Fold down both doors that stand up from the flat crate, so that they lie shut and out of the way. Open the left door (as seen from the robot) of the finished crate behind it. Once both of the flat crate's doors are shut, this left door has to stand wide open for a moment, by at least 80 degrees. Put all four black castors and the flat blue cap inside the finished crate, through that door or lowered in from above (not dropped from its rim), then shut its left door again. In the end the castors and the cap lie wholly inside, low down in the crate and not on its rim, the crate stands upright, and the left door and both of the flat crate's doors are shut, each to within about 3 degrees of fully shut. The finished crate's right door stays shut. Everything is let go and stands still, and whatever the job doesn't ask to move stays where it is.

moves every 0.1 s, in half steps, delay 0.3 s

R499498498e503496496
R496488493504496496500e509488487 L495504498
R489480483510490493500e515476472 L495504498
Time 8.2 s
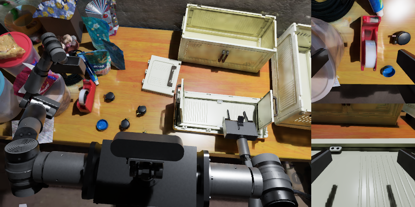C569 R608791347508537592600499491080e605764196 L399762380501600499600499492080e360740339

R489474472512490492500e523462462 L495504498
R495470462514490488500e532452455 L497502499
R498460456515492486500e536442451
R512464447514496484500e540434451
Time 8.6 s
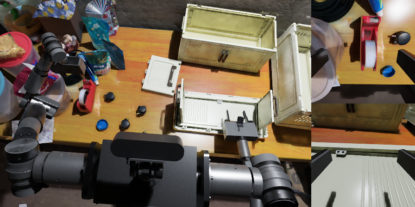C569 R606788346505533594600497495080e606762194 L399762380501600499600499492080e360740339

R524458444515498481500e543426452
R539460438511504481500e540422455
R553464436509512482500e545420460
R562474436504516485500e544422467
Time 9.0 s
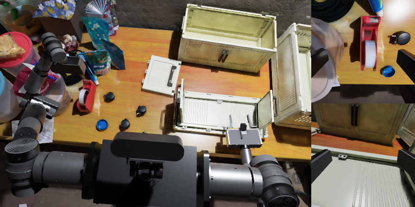C569 R607778336504519598599485499080e615749183 L399762380501600499600499492080e360740339

R564482439500516482500e539426474
R566484443499518485500e533434481
R558492451497516486500e529444486
R544496463496512488500e521458492
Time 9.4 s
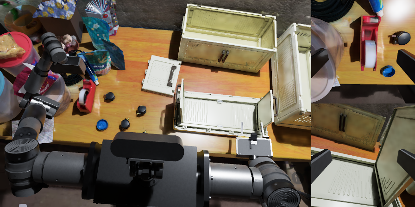C569 R619769324515511598595472489080e624733175 L399762380501600499600499492080e360740339

R525498479497506495500e511474495
R509498491e504490498
R503498496
hold
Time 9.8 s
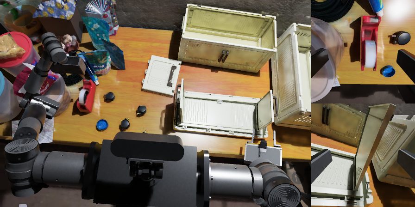C569 R629767315526510596591463480080e629723173 L399762380501600499600499492080e360740339

hold
hold
R510494506500502500472
R520492513500500500472
R521492514502500499492
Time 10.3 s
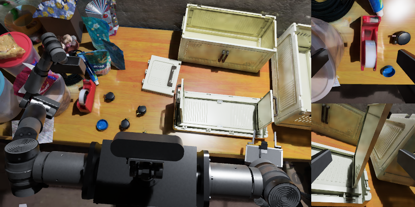C569 R630767314526511596590462480080e629722172 L399762380501600499600499492080e360740339

R512494521
R506498526
R504496527
R503496528
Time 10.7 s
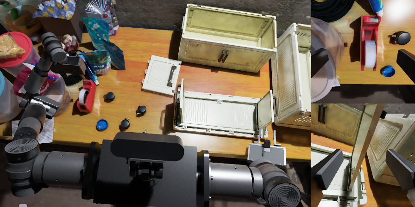C569 R634767316526511596590462479052e630722173 L399762380501600499600499492080e360740339

R503496530
R505496529
R505496529
R503496530
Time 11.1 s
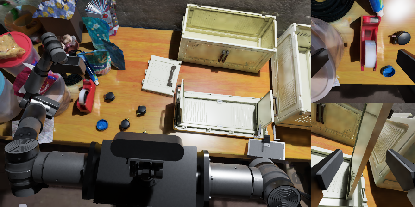C569 R634767321526511596590462480052e628728175 L399762380501600499600499492080e360740339

R503496519
R493504508498500496500
R482514504496498491500
R480514505496500493500
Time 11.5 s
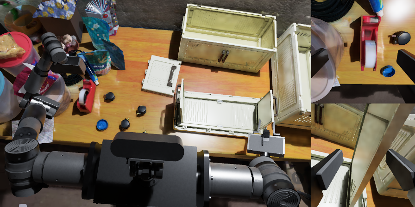C569 R635767327526511596590462480052e624736177 L399762380501600499600499492080e360740339

R478516504496500493500
R479514503496500493500e479516502
R479516503494498492500
R478516504496498493500
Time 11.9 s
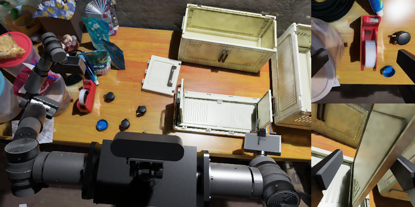C569 R632768329526512596588457481052e619740178 L399762380501600499600499492080e360740339

R484510504497500495500
R484512504497500495500
R481514503496500493500
R478516504494498492500
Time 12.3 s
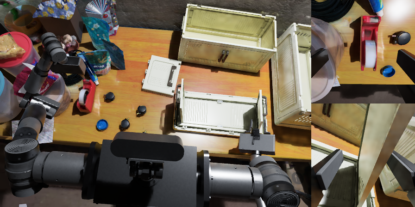C569 R626772330525514596585450485052e614744178 L399762380501600499600499492080e360740339

R479514503496500493500
R479514503496500493500
R478516504495498494500
R480516505496500493500
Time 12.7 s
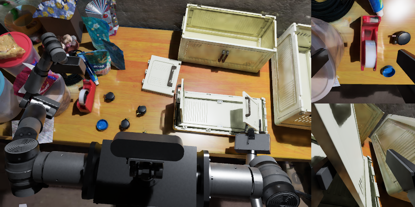C569 R622775330525516595582445487052e607747179 L399762380501600499600499492080e360740339

R484512504497500495500
R482512504497498495500
R479514503496498493500
R479516503495500494500
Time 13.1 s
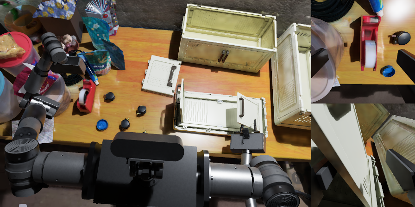C569 R618778331526517595579440490052e601749179 L399762380501600499600499492080e360740339

R479516503494500492500
R478516504496500493500
R479516503496500493500e481508507
R478516504496498491500
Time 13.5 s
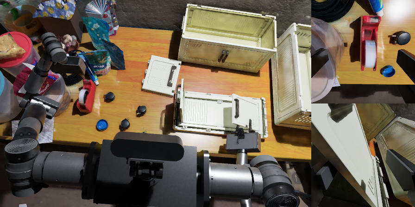C569 R614781332525519595576436493052e596751180 L399762380501600499600499492080e360740339

R482512504
R482512504497498495500
R480514505494498492500e467506505
R479516503495500494500e461506506
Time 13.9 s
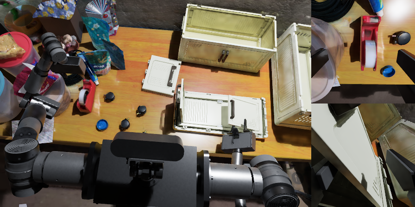C569 R609785333525521595572430496052e590753182 L399762380501600499600499492080e360740339

R478514504496500493500
R478516504496498491500
R478516504496498493500
R478516504496500493500
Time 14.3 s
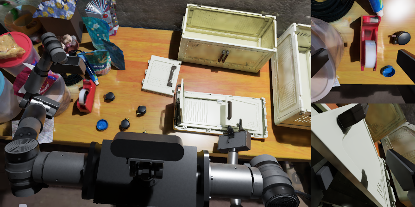C569 R604788333526522594567426499052e585754183 L399762380501600499600499492080e360740339

R484512504496500496500
R493504490
R497500477
R497502470
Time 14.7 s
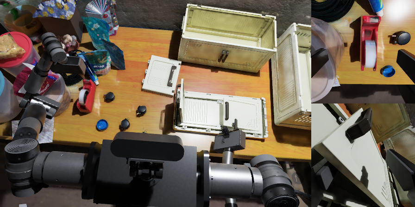C569 R600791334526524594563422502052e581755184 L399762380501600499600499492080e360740339

R495500471
R495500471
R497502472
R497502472
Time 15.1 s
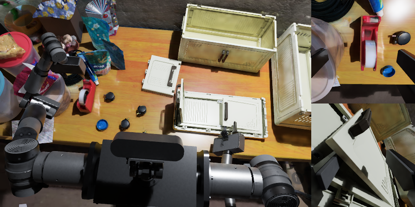C569 R599792330526525593563422503052e583752181 L399762380501600499600499492080e360740339

R496500473
R497502481
R497460477
R497416470
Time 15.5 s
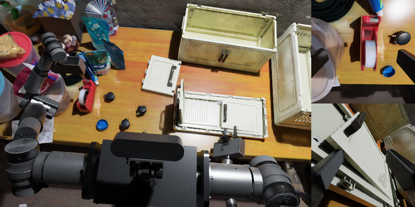C569 R598792324526524593562422503052e587747177 L399762380501600499600499492080e360740339

R498446479
R502490490
hold
hold
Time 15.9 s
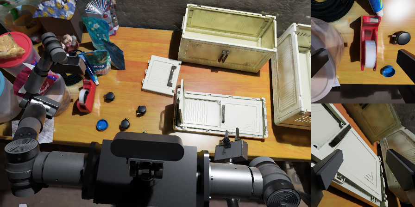C569 R597783320525524594562422503052e587740172 L399762380501600499600499492080e360740339

R491500504502500504500e504506503
R468498516506498517500e506514508
R435496527513494536500e510526515
R408492534516492550500e513536522
R387488538515488557500e516544528
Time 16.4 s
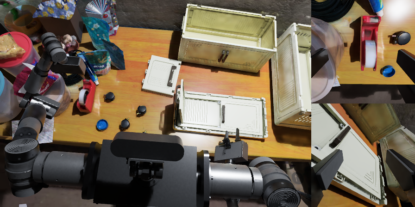C569 R597781319526525593564423503052e586739171 L399762380501600499600499492080e360740339

R369482538515486566500e520550535
R362478532514482569500e522552540
R360474524511480568500e523550542
R368474514506480562500e523548542
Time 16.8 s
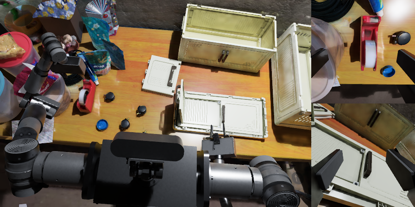C569 R579780325512522597587450500052e589746175 L399762380501600499600499492080e360740339

R379474504503480556500e522542540
R399478499502482546500e520536535
R425484497501486533500e514526529
R456490497500492518500e509516518
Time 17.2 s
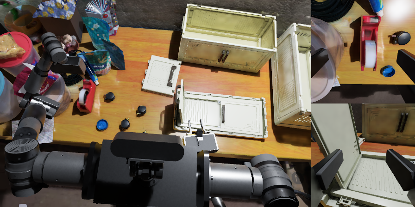C569 R546775330487514598599506513052e594757184 L399762380501600499600499492080e360740339

R484496499499496507500e504506507
hold
hold
hold
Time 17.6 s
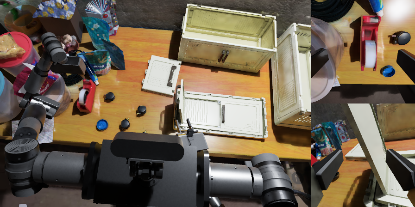C569 R533772329476510597594527521052e596762189 L399762380501600499600499492080e360740339

hold
R493496508
R484492517
R485492519
R495496521
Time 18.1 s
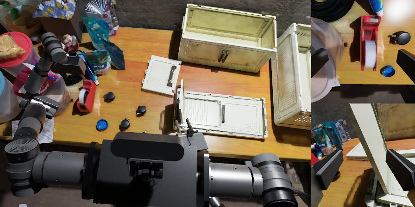C569 R532772329475511596594528521052e596762189 L399762380501600499600499492080e360740339

R502498526
R503498530
R503498530
R503498530
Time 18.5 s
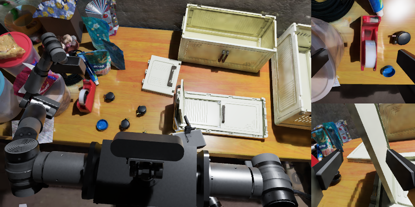C569 R530771333475511596594528522052e589763190 L399762380501600499600499492080e360740339

R503500530
R505498529
R505498529
R503500519
